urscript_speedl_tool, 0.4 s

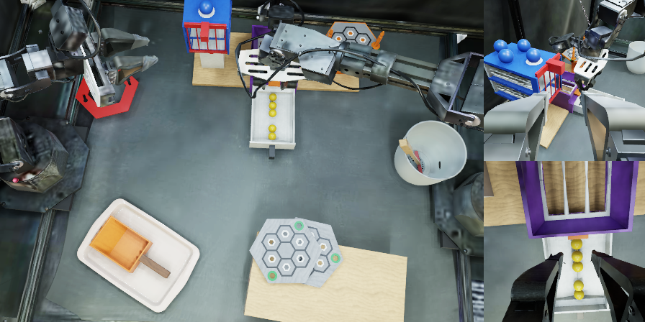R 80 835 427, 1 98 18, 100 1 -8, 28. L -151 646 393, 87 27 40, 42 0 -91, 29. Camera 916, 1 96 30, 100 -1 0

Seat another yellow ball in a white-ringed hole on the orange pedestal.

speedl(in_tool([0.001, 0.000, -0.001, 0.00, 0.00, 0.00]), a=5) # right
rq_move(149) # right
speedl(in_tool([0.000, 0.000, 0.000, 0.00, 0.00, 0.00]), a=5) # left
rq_move(138) # left
